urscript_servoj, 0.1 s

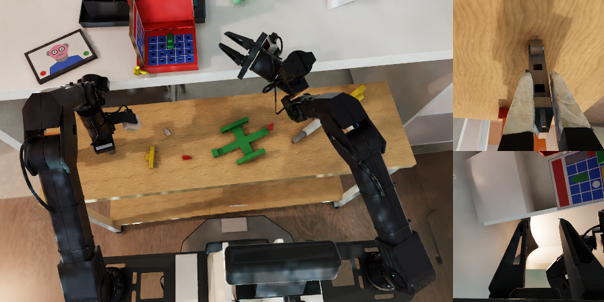R joints 26 152 -95 -72 31 123, 537 20 105, 52 82 24, -22 40 -89, 31. L joints 4 145 -92 44 7 75, 391 377 -138, -5 13 -99, -95 -30 1, 16. Camera 6 55 705, 38 -3 -93, -6 -100 0
servoj([0.4481, 2.6554, -1.6595, -1.2613, 0.5386, 2.1516]) # right
rq_move(176) # right
servoj([0.0695, 2.5292, -1.6055, 0.7685, 0.1235, 1.3142]) # left
rq_move(215) # left

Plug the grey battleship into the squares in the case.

rq_move(174) # right
servoj([0.0697, 2.4828, -1.6537, 0.8533, 0.1239, 1.3147]) # left
rq_move(255) # left
